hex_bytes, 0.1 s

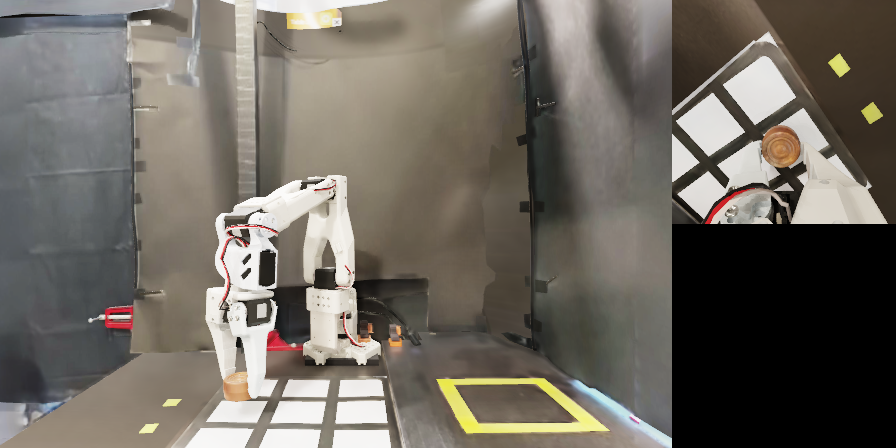R -98 159 440, -5 100 -5, -78 -1 62, 31. Camera 197, 0 1 100, 100 2 0

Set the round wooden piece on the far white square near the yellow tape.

7E97857FD80D7FE770D52
